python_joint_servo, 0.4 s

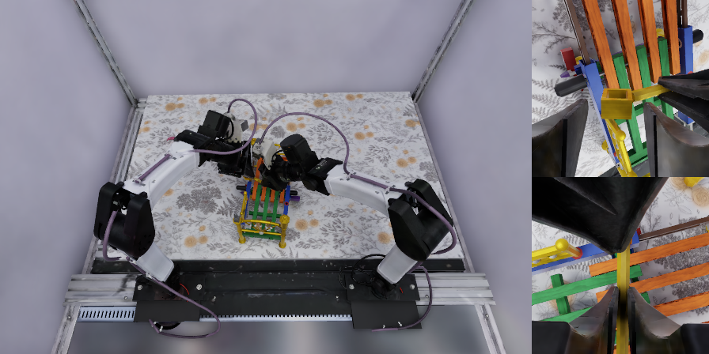R joints 42 95 63 -8 -21 -13, 288 31 129, 29 75 -59, 92 -39 -4, 9. L joints -25 93 74 -40 21 -16, 312 89 142, 29 -52 -80, -33 -84 43, 46. Camera -180 10 949, 51 2 -86, 0 -100 -2
right.servo_j([0.734, 1.650, 1.093, -0.135, -0.364, -0.235])
right.gripper.move(0.009)
left.servo_j([-0.443, 1.625, 1.286, -0.695, 0.363, -0.274])
left.gripper.move(0.046)

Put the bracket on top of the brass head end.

right.gripper.move(0.000)
left.servo_j([-0.443, 1.625, 1.282, -0.682, 0.360, -0.276])
left.gripper.move(0.042)
